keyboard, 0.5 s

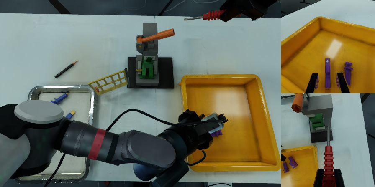R 216 307 306, -39 92 6, 13 -1 99, 16. L 215 518 55, 76 50 42, 48 0 -87, 31. Camera 612, 1 96 29, 100 -1 0

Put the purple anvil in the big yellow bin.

R> a5 r8 s8 q1 l1 x16
